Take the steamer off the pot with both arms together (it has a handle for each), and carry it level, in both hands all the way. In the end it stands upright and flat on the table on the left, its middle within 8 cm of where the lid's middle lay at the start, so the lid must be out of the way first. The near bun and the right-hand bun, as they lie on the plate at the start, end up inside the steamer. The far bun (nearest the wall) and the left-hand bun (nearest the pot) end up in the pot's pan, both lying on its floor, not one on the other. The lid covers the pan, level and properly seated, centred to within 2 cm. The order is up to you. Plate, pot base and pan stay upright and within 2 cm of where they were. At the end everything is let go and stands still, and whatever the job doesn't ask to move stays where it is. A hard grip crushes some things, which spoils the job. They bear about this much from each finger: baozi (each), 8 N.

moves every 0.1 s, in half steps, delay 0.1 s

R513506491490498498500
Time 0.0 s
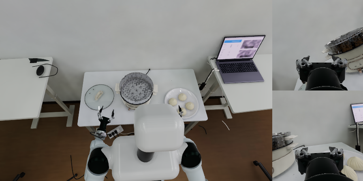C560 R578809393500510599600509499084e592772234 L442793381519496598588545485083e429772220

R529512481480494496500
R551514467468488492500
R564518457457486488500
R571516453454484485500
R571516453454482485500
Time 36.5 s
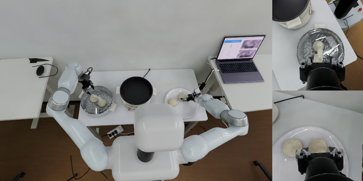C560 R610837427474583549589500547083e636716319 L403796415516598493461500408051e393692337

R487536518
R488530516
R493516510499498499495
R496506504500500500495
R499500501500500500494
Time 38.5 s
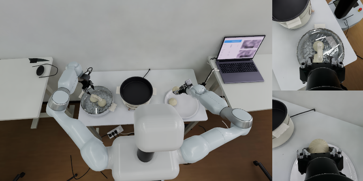C560 R582810432474584547586499550076e636711320 L403796415516598493461500408051e393692337

R355450511501492501500
R358456511501492501500
R352466508501490501500
R352474508501492501500
R351486507501492501500
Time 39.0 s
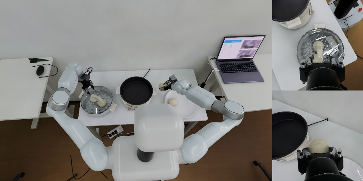C560 R552801434472584546584499554076e629711332 L403796415516598493461500408051e393692337

R348496504501490501500
R348502504500490500500
R350502505500492500500e412492581
R350502505500492503500e403490578
R353500505500492500500
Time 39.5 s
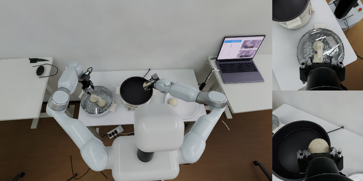C560 R518801436469584545582500557076e612712350 L403796415516598493461500408051e393692337

R358508508501492499500
R354518504500492500500
R385548499
R411570498501496501500e417524530
R455580495e443522517
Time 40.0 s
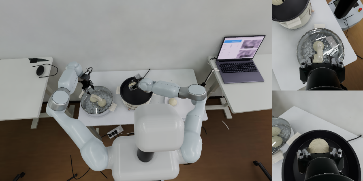C560 R488806439467583544580500561076e590716363 L403796415516598493461500408051e393692337

R483574494
R499558499
R500550497
R500528497
R500512497
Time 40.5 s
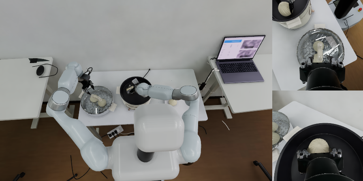C560 R484821438467584544579499561076e582721365 L403796415516598493461500408051e393692337

hold
hold
R499498501500500500514
R500498500500500500508
R500470500500500500506
R501440501
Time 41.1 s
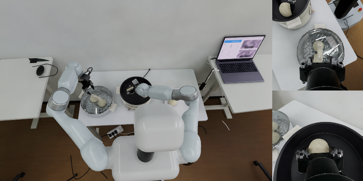C560 R484821438467584543579499562082e583720364 L403796415516598493461500408051e393692337

R517400504
R535378500501498501500e551420488
R584412494501496501500e586426470
R627454487503494500500
R658492480500496497500
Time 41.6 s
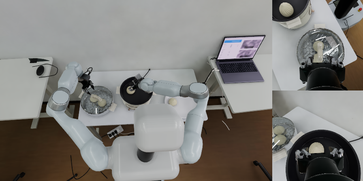C560 R492801435464583542576500565083e594708361 L403796415516598493461500408051e393692337

R658498480499496499500
R655502477500496500500
R655502477500498500500
R653508474500498500500e587480414
R654510475500498500500
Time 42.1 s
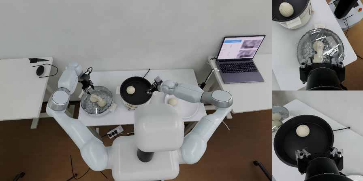C560 R531802427461584539571500571083e621703341 L403796415516598493461500408051e393692337

R651518470500496500500
R648520469500498500500
R646532464500498500500
R643536464500498500500
R642544459499498499500
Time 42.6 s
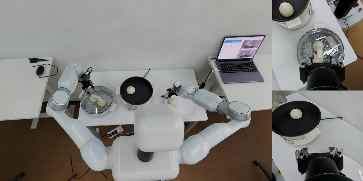C560 R561808419459584536565500576083e634702324 L403796415516598493461500408051e393692337

R640544461500498500500
R626560466500496500500e522528450
R617578471499496499500e511532476
R563580486
R518574502496498498500
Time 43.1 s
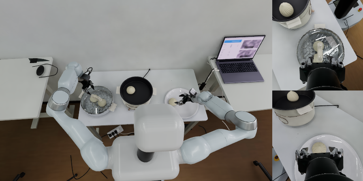C560 R591824411457583535562499579083e639707313 L403796415516598493461500408050e393692337

R487542504
R492520500
R499504499
hold
hold
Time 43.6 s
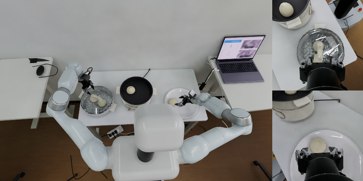C560 R590829412456584533560500580083e637710318 L403796415516598493461500408050e393692337

R491518505
R484534512
R475546512
R473548514
R474544513
R477538513
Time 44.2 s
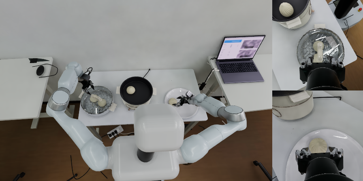C560 R586837415456584533560500580083e634713325 L403796415516598493461500408050e393692337

R478532512
R481528512
R487516507501500501495
R494506503501500501495e500510497
R499500501500500500494
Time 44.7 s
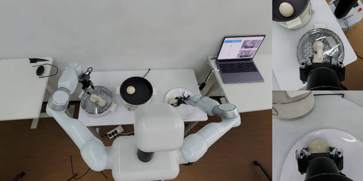C560 R582844418456583533560500580080e630717330 L403796415516598493461500408050e393692337

R503500500500500500494
R503500500500500500494
R503500500500502500494
R503500500500502500494
R503500500500500500507
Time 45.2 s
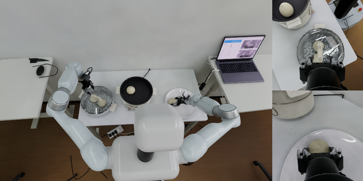C560 R582844418456583533560500580076e631717329 L403796415516598493461500408050e393692337

hold
R499476501
R496450501
R481410509503504500500
R471386513503508500500
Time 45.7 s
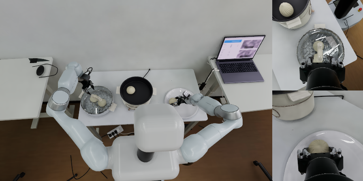C560 R582838417457584532560500580075e632715327 L403796415516598493461500408050e393692337

R447370522504510502500
R435368527506510503500e520478463
R411380527504508504500e508488485
R401394528504508504500
R381418528503506503500
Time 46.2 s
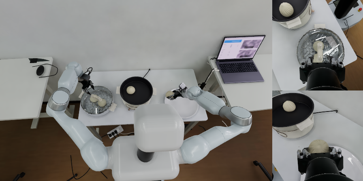C560 R568811421461584537568500573075e636708321 L403796415516598493461500408050e393692337

R368432531504506502500
R357456528501504501500
R352474525501504501500
R349492525500504500500
R348502521499504501500
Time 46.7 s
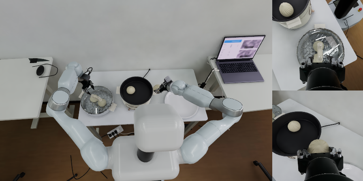C560 R539800429465584542575499566075e627707335 L403796415516598493461500408050e393692337

R350510523501504501500
R355518522501504501500e397504589
R388550511e409510570
R425576507500498497500
R469582502
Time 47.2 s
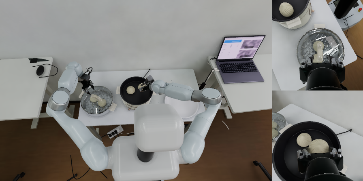C560 R509806435466583544579500562075e607711354 L403796415516598493461500408050e393692337

R483574494
R496558496
R496548496
R497526497
R496510498
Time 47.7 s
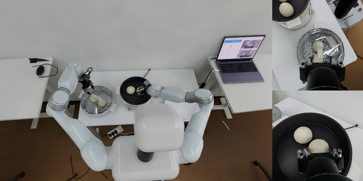C560 R507821435467584543579499562075e601718357 L403796415516598493461500408050e393692337

hold
R496498501
hold
hold
hold
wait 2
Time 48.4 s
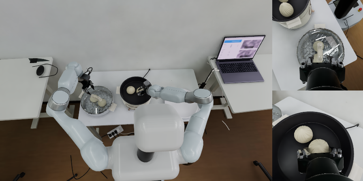C560 R506821435467584543579499562075e600719357 L403796415516598493461500408050e393692337

hold
R501500501500500500514 L503520500
R501500501500500500509 L507540499
R500500500500500500507 L510560493497498500500
L510568491497496500500
R500472500 L509562492
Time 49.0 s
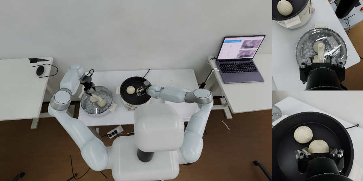C560 R506821435467584543579499562083e601718357 L405804416517598494462501407050e394695338

R500444500e510458499 L505552493
R512404495e530438489 L503542497
R529384487 L500538494
R568416462 L499522496499498501460
R599456439 L497508497499498501460
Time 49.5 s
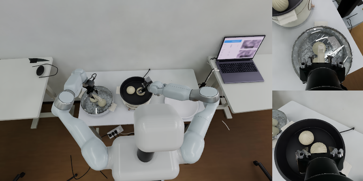C560 R510802430466583543578499563083e610708351 L407816414517598493463500407039e395700341

R622492420 L497500500500500500461
R624498419 L499500501500500500480
R621490422 L499500501501500501480
R618480424e584482376 L497500500501500501480e493506495
R593478442e562484394 L499480501e488496490
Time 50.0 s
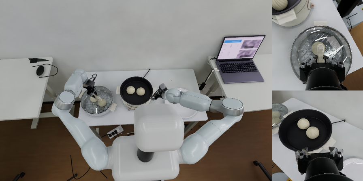C560 R535800412466584543577499563083e629704332 L407816414516598493463500407021e395700340

R571480459 L500458500
R538486479 L505426506501496499490
R517494492 L514402512503494497490
R504498499 L539388516504492499490
Re496484504 L563384518503488500490
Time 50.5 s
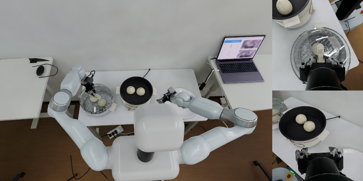C560 R547797405466584544579499562083e638702317 L408800414516598493469498405021e393694338

Re495480507 L602412523501490499490
L625444526503492500490
L639474521501494499490
L638486520501494499490
L634492521503492500490
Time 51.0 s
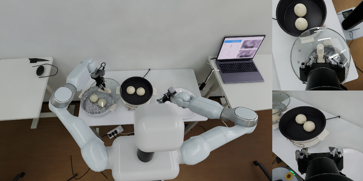C560 R547797405467584544579499562083e638700317 L434788419517598495478499402020e399686341

Re494478508 L635494520501492499490
Re493476510 L638494520501492499490e554512540
L635494523501492499490e559518541
L636492524501492499490
L635492523501492499490
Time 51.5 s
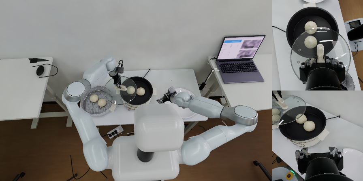C560 R547797405467584543579499562083e637698318 L471788424517598497488499401020e415687351

L626492522501492499490
Re494480508 L615492522501492499490
Re493478510 L587492518501494499490
L565492514501496499490e540516514
L529494511
